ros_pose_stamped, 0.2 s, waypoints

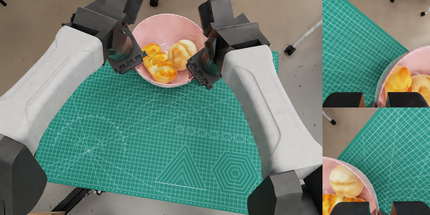R 490 -53 77, 32 4 -95, -68 -68 -26, 5. L 500 90 79, 40 1 -91, 55 -80 23, 5. Camera 197 -14 690, 32 4 -95, 13 -99 0
right_pose: {position: {x: 0.4895, y: -0.0530, z: 0.0769}, orientation: {x: -0.907, y: 0.389, z: -0.139, w: 0.083}}
right_gripper: {position: 0.0050}
left_pose: {position: {x: 0.5001, y: 0.0901, z: 0.0789}, orientation: {x: 0.929, y: 0.307, z: 0.197, w: 0.060}}
left_gripper: {position: 0.0053}

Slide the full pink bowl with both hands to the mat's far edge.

right_pose: {position: {x: 0.4879, y: -0.0569, z: 0.0788}, orientation: {x: -0.910, y: 0.386, z: -0.137, w: 0.071}}
right_gripper: {position: 0.0034}
left_pose: {position: {x: 0.4996, y: 0.0855, z: 0.0813}, orientation: {x: 0.927, y: 0.315, z: 0.190, w: 0.069}}
left_gripper: {position: 0.0032}
